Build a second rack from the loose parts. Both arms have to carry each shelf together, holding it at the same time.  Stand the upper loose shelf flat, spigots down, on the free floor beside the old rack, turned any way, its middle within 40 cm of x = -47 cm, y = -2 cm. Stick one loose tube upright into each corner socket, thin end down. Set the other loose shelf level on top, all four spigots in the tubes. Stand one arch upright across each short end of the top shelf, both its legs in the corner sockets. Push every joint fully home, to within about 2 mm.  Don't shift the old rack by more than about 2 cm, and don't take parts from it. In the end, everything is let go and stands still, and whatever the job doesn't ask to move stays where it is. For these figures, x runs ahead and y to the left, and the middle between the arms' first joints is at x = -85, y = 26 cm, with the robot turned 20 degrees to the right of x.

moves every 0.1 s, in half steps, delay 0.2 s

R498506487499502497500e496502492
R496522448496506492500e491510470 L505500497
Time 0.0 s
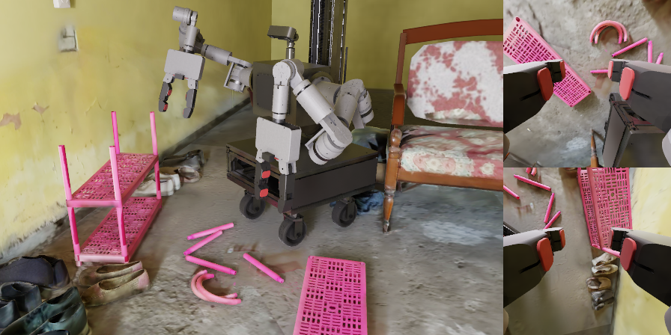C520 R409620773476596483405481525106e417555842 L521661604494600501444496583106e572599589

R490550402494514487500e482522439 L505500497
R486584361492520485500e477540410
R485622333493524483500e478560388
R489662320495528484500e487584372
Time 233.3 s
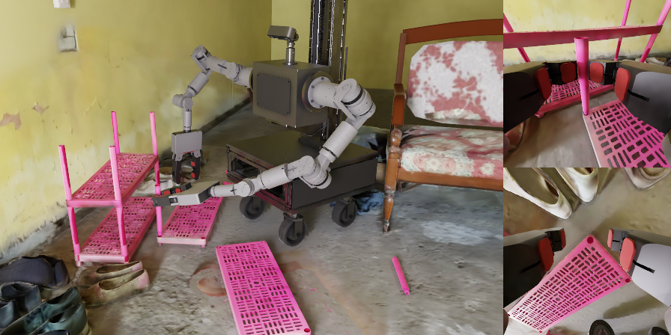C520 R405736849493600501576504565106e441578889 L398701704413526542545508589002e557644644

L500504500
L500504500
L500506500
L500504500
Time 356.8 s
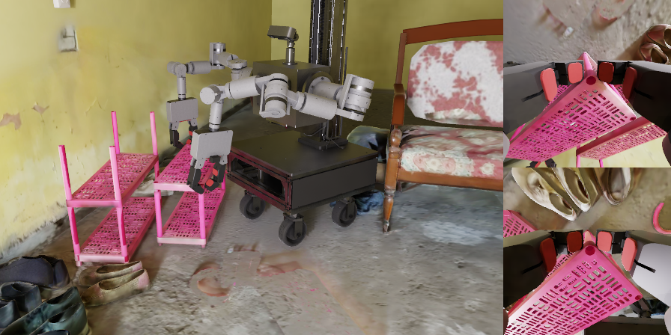C520 R405691850499600503576499565002e453578897 L452691695483598505423490437003e527568652

R499502497 L497502501
R501504498 L497504501
R500504500 L499506502
R500504500 L499504502
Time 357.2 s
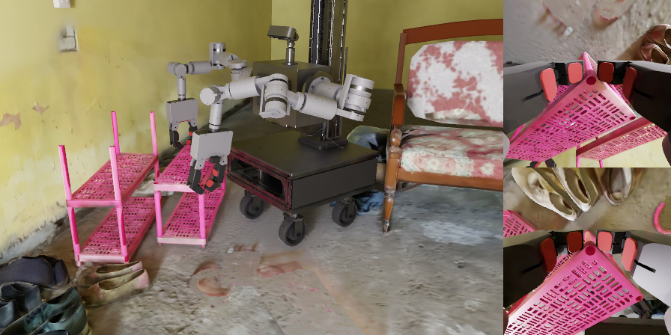C520 R405692850499600503576499565002e453578897 L452692695483598505423490437003e526568652

R501504498 L497504503
R499506497 L497504501
Le501506490
R500500500 L500500500
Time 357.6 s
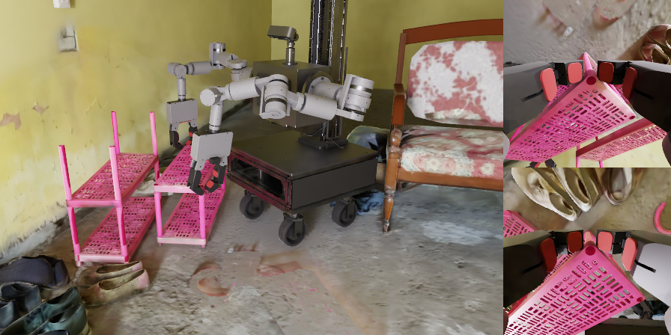C520 R405693850498600503576499565002e453578897 L452693695483598505423490437003e526569651

R500500500 L500500500
hold
hold
R500500500500500500540 L499500502500500500540
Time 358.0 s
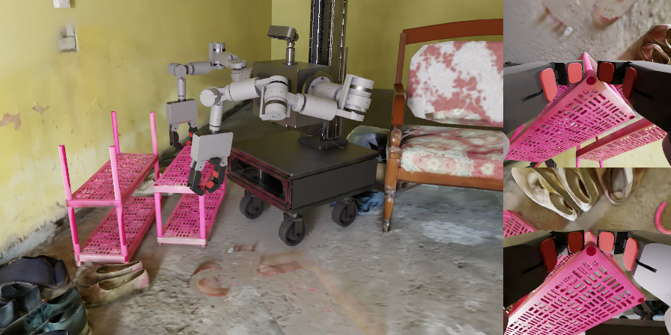C520 R404693850498600503576499565002e453578897 L452693695483598505423490437003e526569651

R500498500500500500540 L499498502500500500540
R501498498500500500540 L499498502500500500540
R500498500500500500540 L499498497500500500540
R501498498500500500540 L499498502500500500540
R499498502500500500528 L500498500500498500528
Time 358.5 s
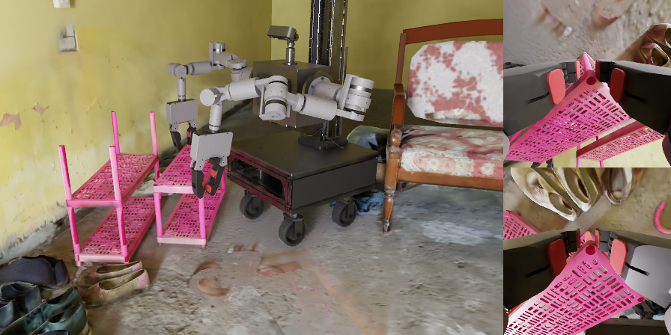C520 R405693850499600503576499565065e453578897 L452692695483598505422490438068e526569651

R499498502500500500514 L500498500500498500514
hold
R500460500 L500460500
R502420501 L501420498
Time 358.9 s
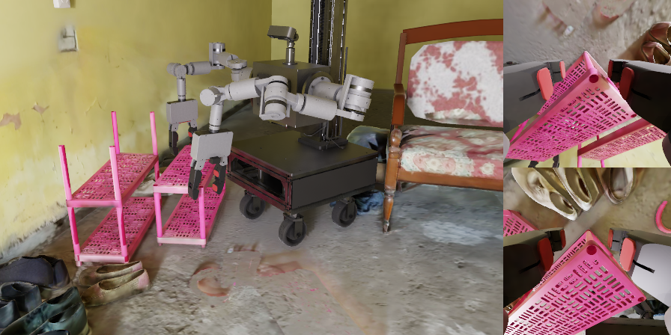C520 R405693849499600503576499565106e453578896 L452692696483598506422490438106e526569651

R498402499 L501400498
R502400501 L499398497
R500442500 L498440499
R500484500 L500484500
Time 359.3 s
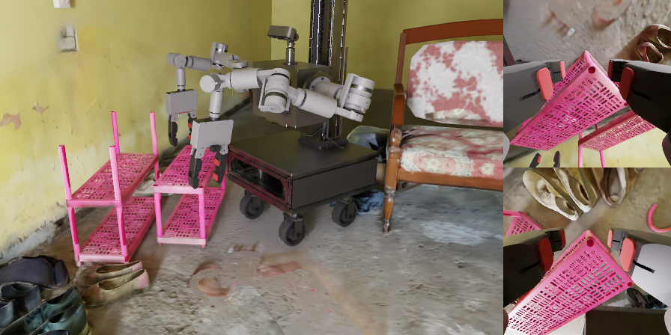C520 R405677849498600503576499565106e452578896 L453677696484598506422491438106e528563652

hold
hold
hold
L506498489e504494489
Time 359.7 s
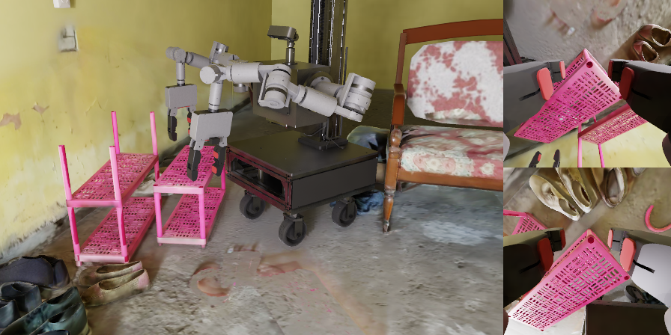C520 R404672849498600502576500565106e451578895 L452671696483598506422490438106e529559652

L519490468e512482464
L534480446e524468438
L545470433e536460423
L552468437e542462423
L546470450e540468435
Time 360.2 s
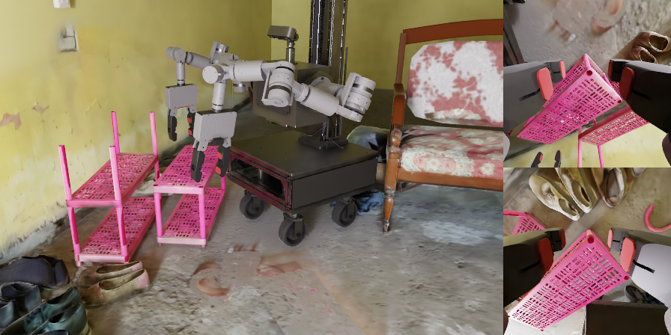C520 R404672849498600502576500565106e451578895 L458669689484598506422491438106e532555644

L530480468e528480459
L511490487e512492483
hold
hold
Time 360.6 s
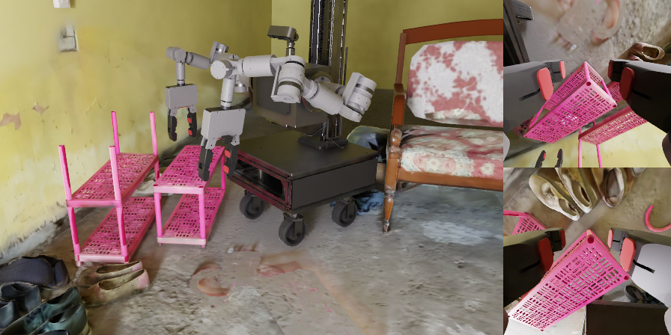C520 R404672849498600502576500565106e451578895 L466664680483598506422491438106e539550632

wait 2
R501504504500502500500e504500501
R502514520502512501500e511500506
R503530541504524499500e522502511
R505544563504536499500e531504514
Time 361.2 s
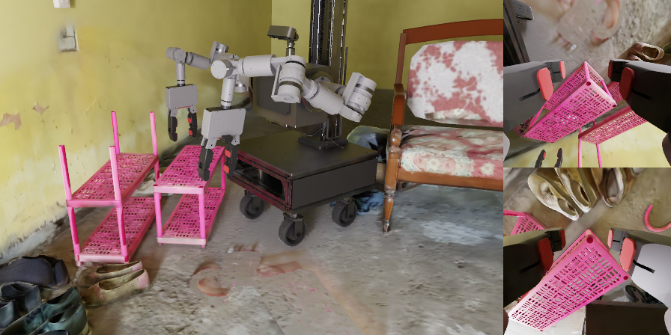C520 R405673850499600503577499564106e451579896 L466664680483598506423491437106e539550632

R511558582507546498500e544506519
R523570598511552499500e552506521
R538582615513558500500e562508522
R557590628513562500500e572510524
